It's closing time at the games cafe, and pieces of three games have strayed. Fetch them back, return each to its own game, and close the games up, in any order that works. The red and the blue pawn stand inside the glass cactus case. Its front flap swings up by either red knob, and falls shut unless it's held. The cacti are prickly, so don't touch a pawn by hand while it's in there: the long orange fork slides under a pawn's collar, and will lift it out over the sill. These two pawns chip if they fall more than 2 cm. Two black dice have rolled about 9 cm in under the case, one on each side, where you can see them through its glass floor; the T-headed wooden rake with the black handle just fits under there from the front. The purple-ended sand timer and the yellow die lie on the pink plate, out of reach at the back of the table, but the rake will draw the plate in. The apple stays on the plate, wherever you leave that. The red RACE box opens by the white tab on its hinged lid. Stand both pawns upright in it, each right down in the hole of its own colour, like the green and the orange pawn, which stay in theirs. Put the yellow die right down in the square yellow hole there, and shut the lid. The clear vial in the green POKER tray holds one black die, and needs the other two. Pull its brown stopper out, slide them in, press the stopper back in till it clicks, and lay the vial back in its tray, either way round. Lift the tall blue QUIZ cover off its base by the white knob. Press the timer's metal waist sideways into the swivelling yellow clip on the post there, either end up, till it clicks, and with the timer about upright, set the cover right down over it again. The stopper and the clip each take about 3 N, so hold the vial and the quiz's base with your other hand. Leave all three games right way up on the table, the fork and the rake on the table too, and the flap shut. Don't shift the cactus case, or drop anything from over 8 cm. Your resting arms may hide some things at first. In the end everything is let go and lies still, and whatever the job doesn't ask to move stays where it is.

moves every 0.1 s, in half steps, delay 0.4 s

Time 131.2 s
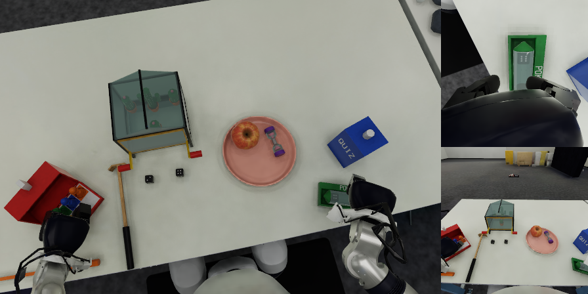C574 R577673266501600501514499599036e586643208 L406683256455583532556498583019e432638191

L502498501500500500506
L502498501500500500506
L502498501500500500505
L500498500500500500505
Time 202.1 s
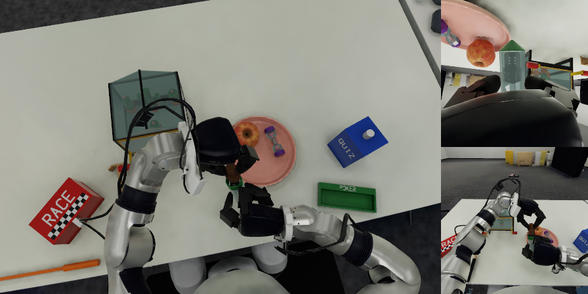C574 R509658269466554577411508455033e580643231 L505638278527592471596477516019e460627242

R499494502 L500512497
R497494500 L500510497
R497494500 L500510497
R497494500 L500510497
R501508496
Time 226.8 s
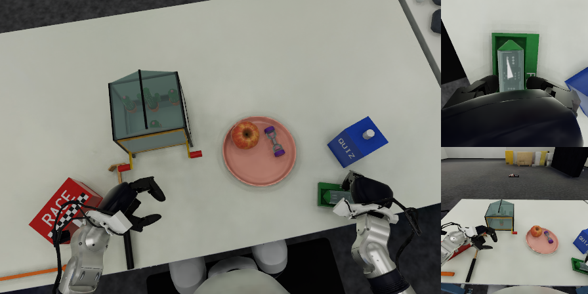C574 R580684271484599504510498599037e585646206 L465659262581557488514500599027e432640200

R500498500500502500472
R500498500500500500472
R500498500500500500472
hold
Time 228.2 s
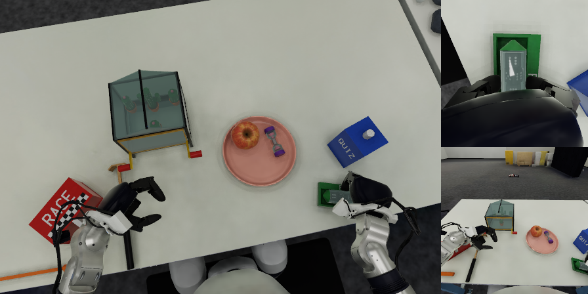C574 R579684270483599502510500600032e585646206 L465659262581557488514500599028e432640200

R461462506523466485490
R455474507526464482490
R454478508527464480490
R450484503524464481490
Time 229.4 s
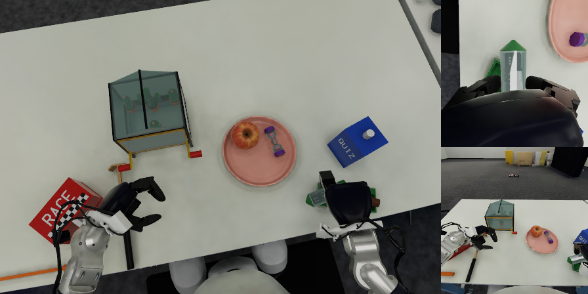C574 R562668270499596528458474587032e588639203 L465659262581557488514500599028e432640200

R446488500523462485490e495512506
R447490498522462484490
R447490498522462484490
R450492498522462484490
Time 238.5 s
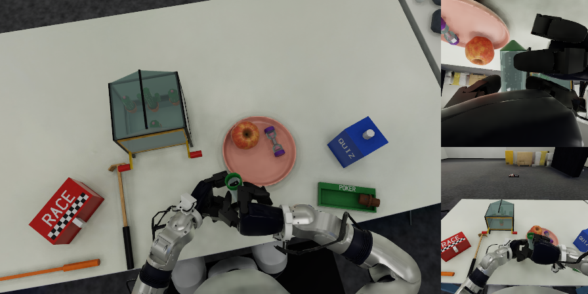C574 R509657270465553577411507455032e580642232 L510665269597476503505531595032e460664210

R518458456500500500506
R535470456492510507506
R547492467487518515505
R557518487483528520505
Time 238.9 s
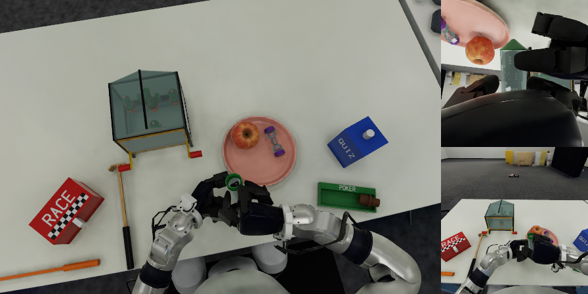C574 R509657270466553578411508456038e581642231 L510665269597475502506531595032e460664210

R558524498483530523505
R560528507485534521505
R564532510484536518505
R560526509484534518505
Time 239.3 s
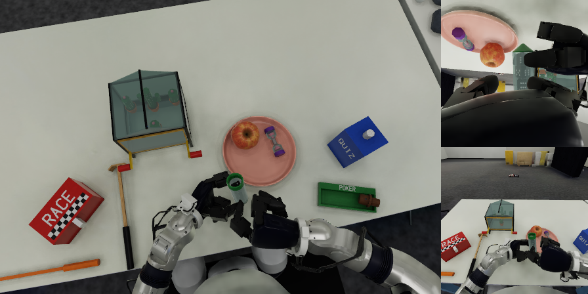C574 R517655264472557577407503464039e586637223 L510665269597475502506531595032e460664210

R558524508483534520500
R556518509483534520500
R554516508481536519500
R552512506481536519500
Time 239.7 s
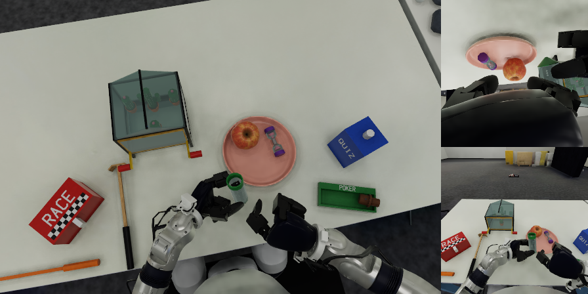C574 R528661264481562576402489484039e589635214 L510665269597475502506531595032e460664210

R551512505480536520500
R548510506479536519500
R546508504479534519500
R546506504480534517500
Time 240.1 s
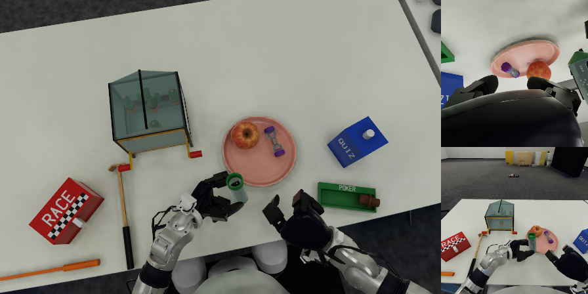C574 R538664266490569572403477508040e590633210 L510665269597476502506531595032e460664210

R544504505479534519500
R542502504479536519500
R542502504479536519500
R542502504480536517500
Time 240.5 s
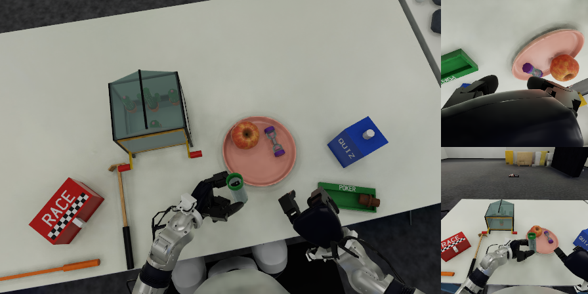C574 R547665267497576565410469532040e590631207 L510665269597476502506531595032e460664210

R544504505480534517500
R545504503480534517500
R545504503479534519500
R545504503480536517500
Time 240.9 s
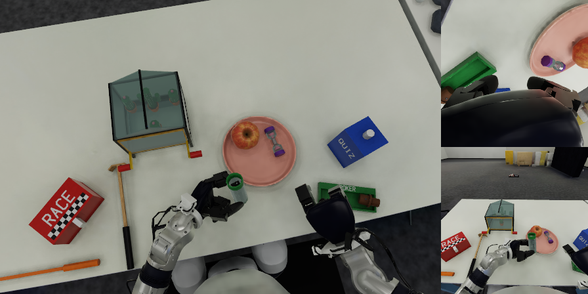C574 R554666269501583555424465555040e591629205 L510665269597476502506531595032e460664210

R544504505481536519500
R546504504481536519500
R549506504479536519500
R549506504478536516500
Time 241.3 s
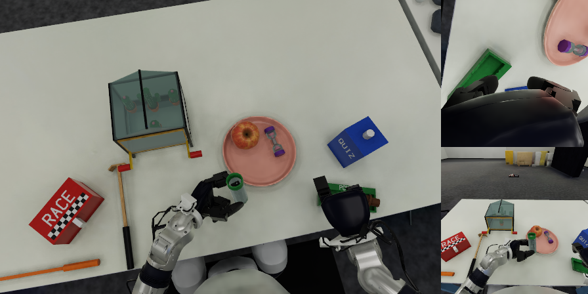C574 R562666270503590544442466574040e591628204 L510665269597476502506531595032e460664210

R549504504480536517500
R549504504480536517500
R552504504480538517500
R553506502480538517500
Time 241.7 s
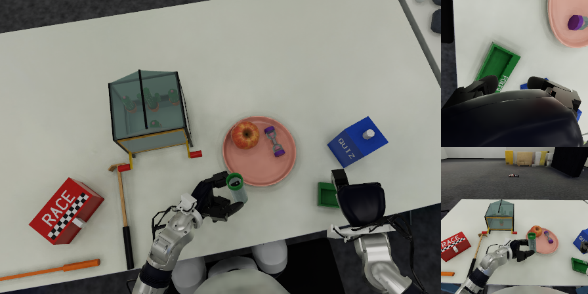C574 R570666271501595533463470588040e591629204 L510665269597476502506531595032e460664210

R557508500480538517500
R561512495481538516500
R562514493481536516500
R545510493487524511500
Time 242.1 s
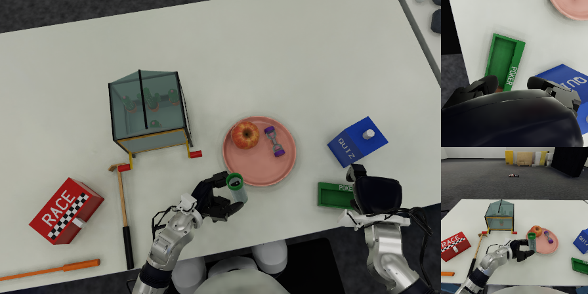C574 R578667272496598521487479597040e591630205 L510665269597476502506531595032e460664210

R539510491491518506500
R534512488495512504500
R535514486495512504500
R529512487495510504500
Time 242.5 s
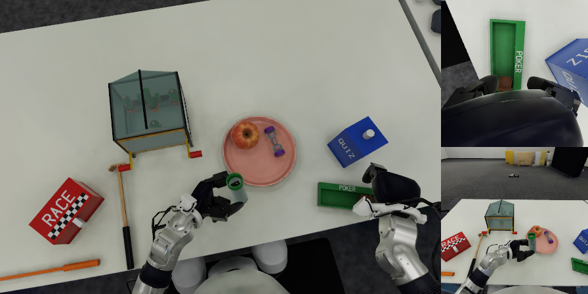C574 R587669272489599511509490599040e590630206 L510665269597476502506531595032e460664210

R524508491496508502500
R522506491497506500500
R522506491497506500500
R522506491496506499500
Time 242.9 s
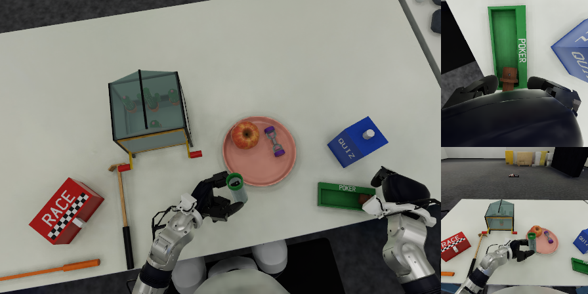C574 R592671270486599508518495598040e590631205 L510665269597476502506531595032e460664210

R522508491494506501500
R518506493497506500500
R511502496
R507500498
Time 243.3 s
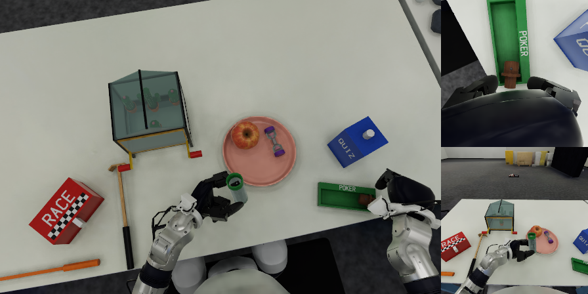C574 R595672269484599507522497598040e590631204 L510665269597476502506531595032e460664210

R507498498
R507498498
R507498498
R504500498
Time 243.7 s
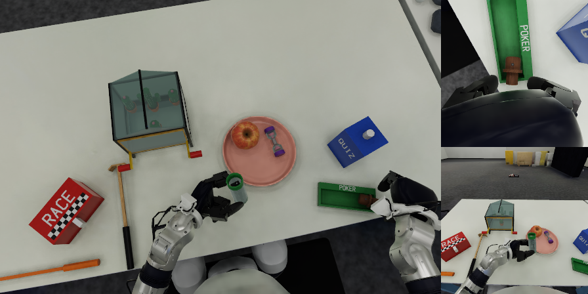C574 R596674268483598505524499597040e590631204 L510665269597476502506531595032e460664210

hold
hold
hold
hold
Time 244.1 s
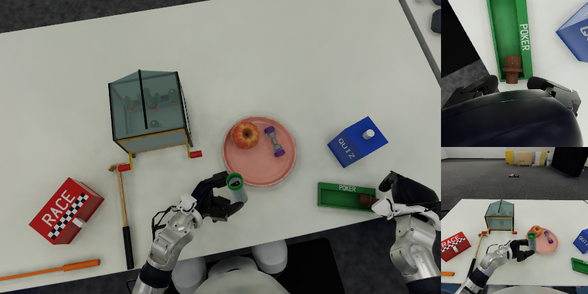C574 R597673268483598506524499597040e590631204 L510665269597476502506531595032e460664210

hold
R502512501500500500496
R502526501
R500524500
R498524499
R499524502
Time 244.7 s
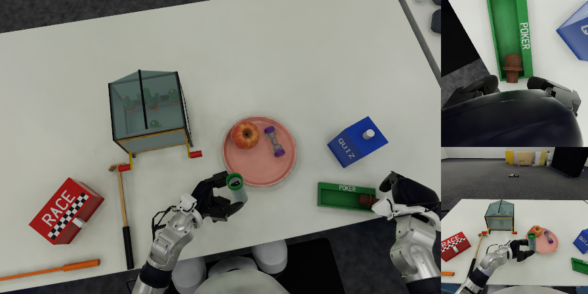C574 R597673268484599506525498597040e590632204 L510665269597476502506531595032e460664210

R499524502
R498518499
R498514499
R497514500
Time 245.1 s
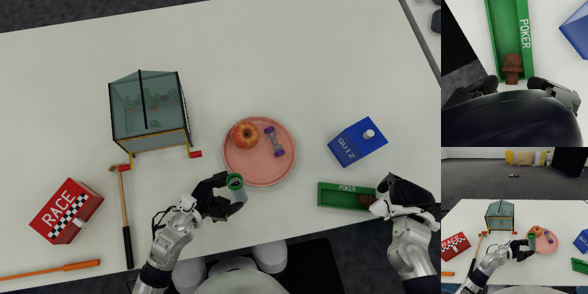C574 R598677268484598506525498597040e590634204 L510665269597476502506531595032e460664210

R497518500
R497518500
R499514502
R499508502
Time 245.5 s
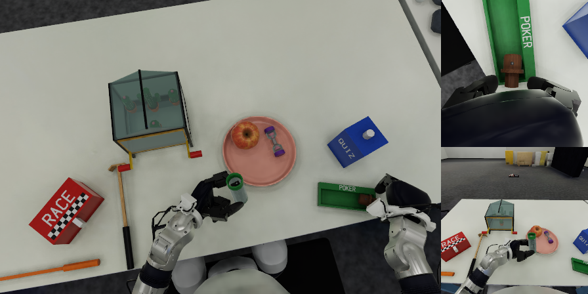C574 R598680268484599506525498597040e589635205 L510665269597476502506531595032e460664210

R497504500
R496502502
R496502502
hold
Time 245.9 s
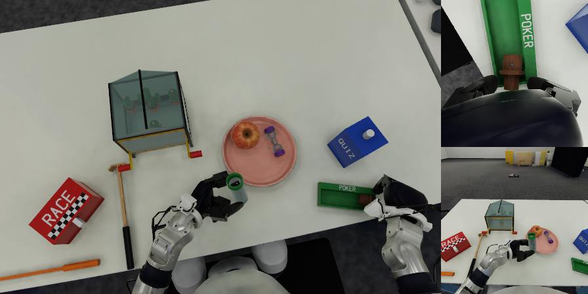C574 R598683268484599506525498597040e589637205 L510665269597476502506531595032e460664210

hold
hold
hold
R500500500500500500461
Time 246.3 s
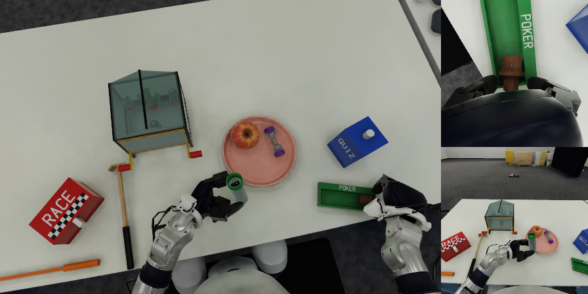C574 R598683268484599506525499597040e589637205 L510665269597476502506531595032e460664210

R500500500500500500461
R500500500500500500475
R500500500500500500485
R500500500500500500485
R500500500500500500485
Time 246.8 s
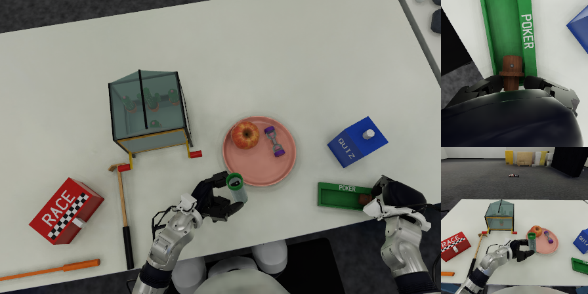C574 R597683268484599505524499597023e589637205 L510665269597476502506531595032e460664210

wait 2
R500474500
R498450499
R479432512504492498490
R458428526508486496490
R439444535512480494490
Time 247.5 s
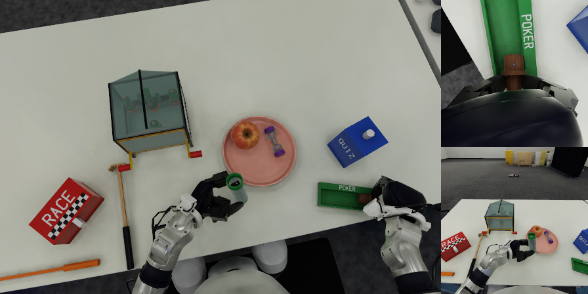C574 R597683268484599505524499597018e589636205 L510665269597476502506531595032e460664210

R433464537513478492490
R434476536513476489490
R433482530512474487490
R431482526512472484490
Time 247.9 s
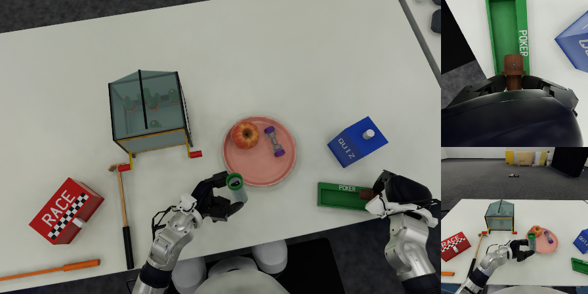C574 R593673271485599507519496598018e590632206 L510665269597476502506531595032e460664210

R447486518509478487490
R446484512512474487490
R439482512513470485490
R428476514517464483490
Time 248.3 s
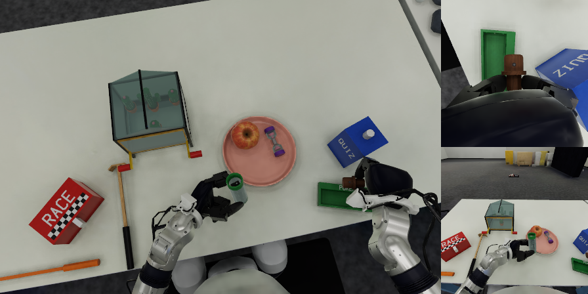C574 R581668277489598514503486599018e590632211 L510665269597476502506531595032e460664210

R430476508517464483490
R432480502517462483490
R432476502519462484490
R430476501519462484490
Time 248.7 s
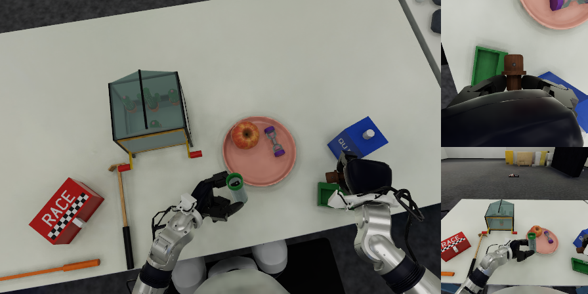C574 R570664281493598520485479597018e589633215 L510665269597476502506531595032e460664210

R430476501520462483490
R431478499519462484490
R431482499516462485490
R437480498516462485490
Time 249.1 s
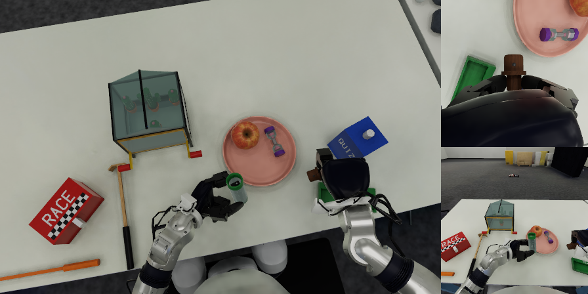C574 R558660282496595530462471588018e589633218 L510665269597476502506531595032e460664210

R440478498517462483490
R446478495517462483490
R449476495519462484490
R454476496518462486490
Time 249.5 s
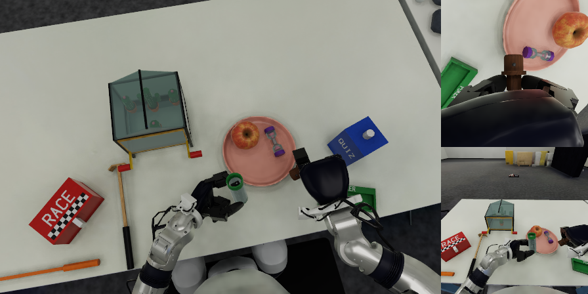C574 R546656283497591541441465573018e588633222 L510665269597476502506531595032e460664210

R458472496519462484490
R462472497517462483490
R464474496517462483490
R466474495516462485490
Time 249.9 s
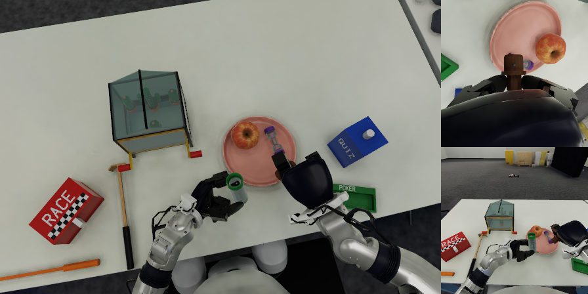C574 R537652282495587549423465553018e587633225 L510665269597476502506531595032e460664210

R468474493516464485490
R469474495516464485490
R469474495515464486490
R472474497516464485490
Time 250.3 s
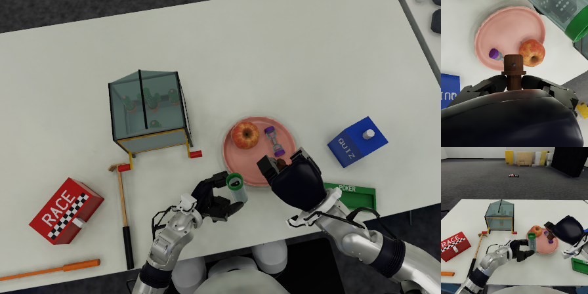C574 R530646282490581558410468529018e587630227 L510665269597476502506531595032e460664210

R472474497516464485490
R472474497516464485490
R471476496515464486490
R471476496515464486490
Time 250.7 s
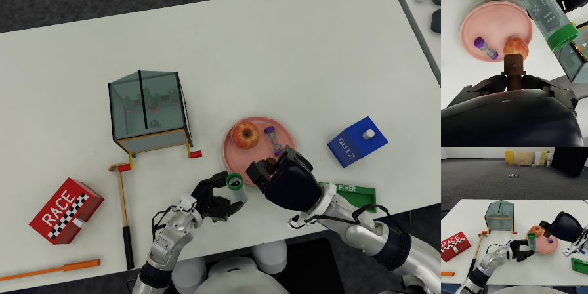C574 R524641281483575563403474505018e586627230 L510665269597476502506531595032e460664210

R472474497515464486490
R470474497515464486490
R470478497515464486490
R466490495511472488490
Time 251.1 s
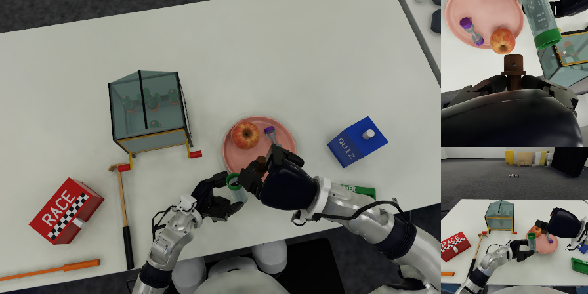C574 R519636280475570567403484480018e584624234 L510665269597476502506531595032e460664210

R466500495507480490490
R466502492505486494490
R478500496504492498490
R485502497
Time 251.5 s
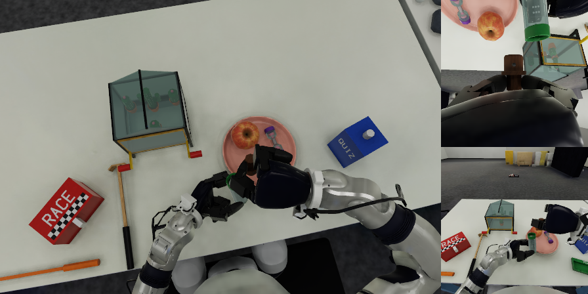C574 R513631280465565568410496458018e581623239 L510665269597476502506531595032e460664210

R485502497
R482504494
R482504494
R484504495
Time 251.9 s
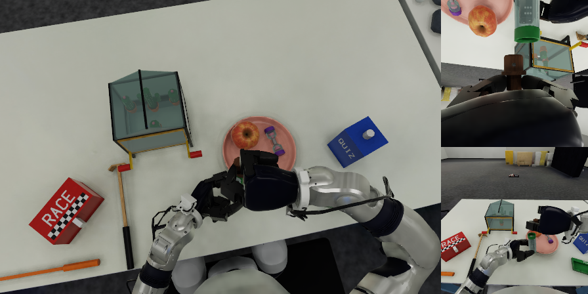C574 R509632278463564567413502450018e578623243 L510665269597476502506531595032e460664210

R484504495
R488502496
R491498498
R496496499
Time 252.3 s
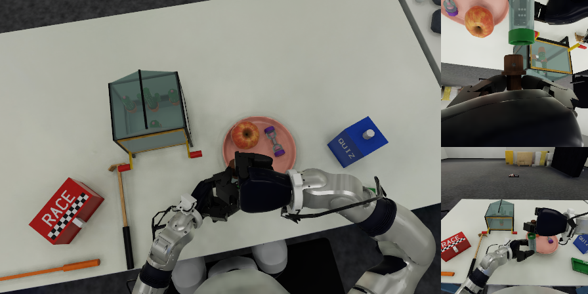C574 R506634278463564568413502450018e577625244 L510665269597476502506531595032e460664210

R496496499
R496494499
R496494499
R497496498
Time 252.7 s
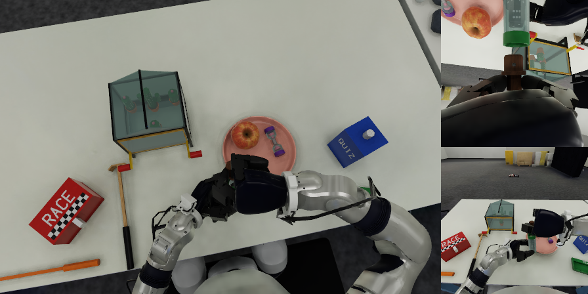C574 R505635277463564568413502450018e576626244 L510665269597476502506531595032e460664210

R497494498
R498496499
hold
hold
hold
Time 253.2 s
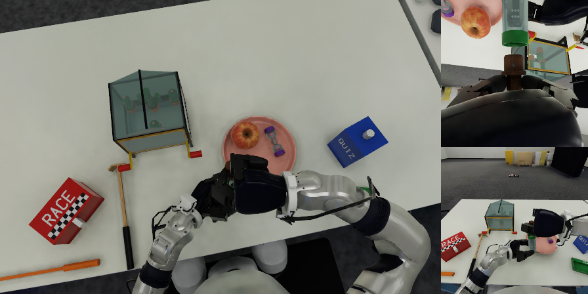C574 R505635277463564567413502450018e576626244 L510665269597476502506531595032e460664210

R498502499
R500506497
R500508497
R502512497
R504514498
R504516498
R506514499
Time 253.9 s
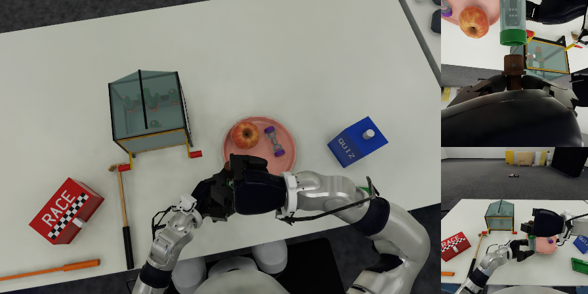C574 R504634277462563567413501450018e576626244 L510665269597476502506531595032e460664210

R506514499
R507516498
R507516498
R505516496
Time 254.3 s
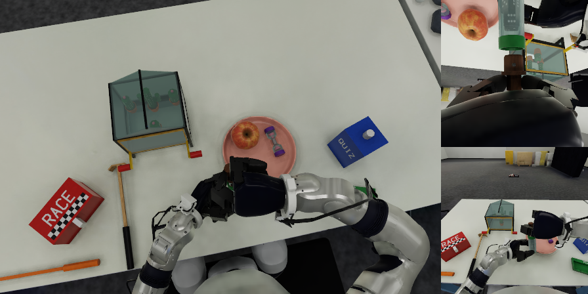C574 R504636276461563567414500450018e576627244 L510665269597476502506531595032e460664210

R505518496
R507518498
R507518498
R505516496
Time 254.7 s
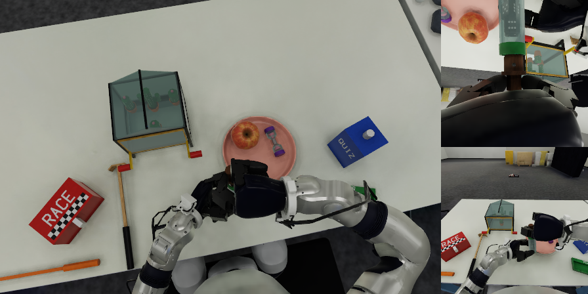C574 R505638276461563567414500450018e577628243 L510665269597476502506531595032e460664210

R504512498
R503510500
R503510500
R503508500
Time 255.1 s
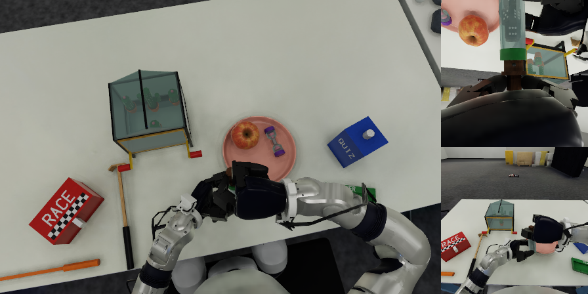C574 R505640275461563567413500450018e577629242 L510665269597476502505531595032e460664210

R503508500
R503506500
R503504500
hold
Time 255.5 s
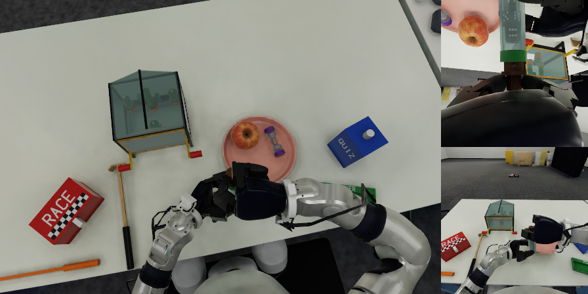C574 R505640275461563567414500450018e577629242 L510665269597476503505531595032e460664210

hold
hold
R503504500
R503508500
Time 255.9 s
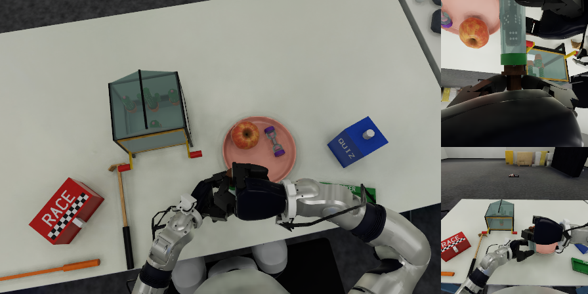C574 R506641275462563567414501450018e577629242 L510665269597476502505531595032e460664210

R502510497
R502512497
R502510497
R501508498
R501508498
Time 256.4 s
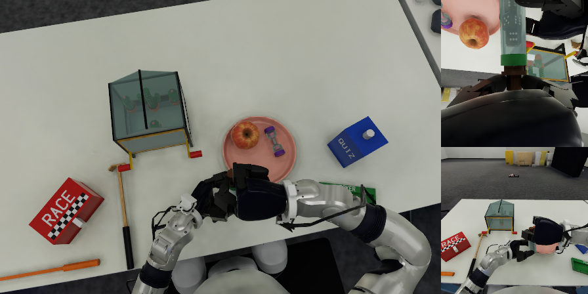C574 R506641275461563567413500450018e578629242 L510665269597476502506531595032e460664210

R501508498
R501508498
R501508498
R501506498
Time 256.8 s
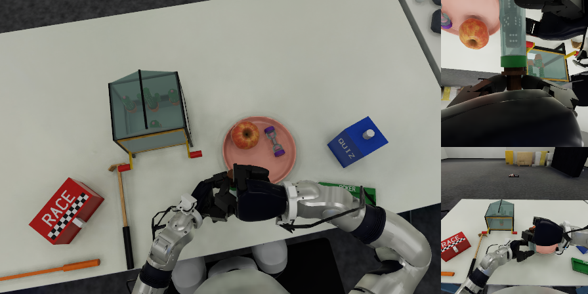C574 R506642275461562568413500450018e578630241 L510665269597476502505532595032e460664210

R501506498
R501504498
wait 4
R500502500
R501506498
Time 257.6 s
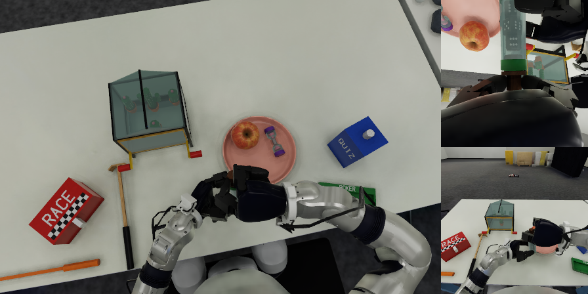C574 R506643274462563567413501450018e578630241 L510665269597476503505531595032e460664210

R502510497
R502512497
R502510497
R501510496
R502510497
R502510497
R502510497
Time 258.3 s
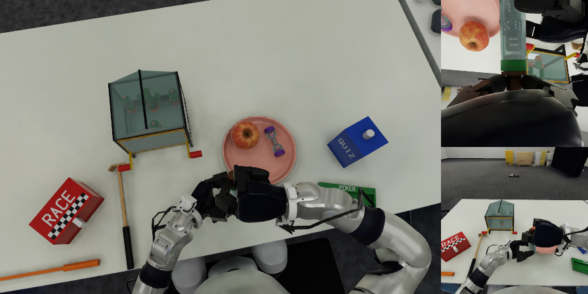C574 R506643274461562568413500450018e578631241 L510666269597476503505532595032e460664210

R502510497
R502508497
R500508497
R500506497
R500506497
R500506497
R500506497
R500506497
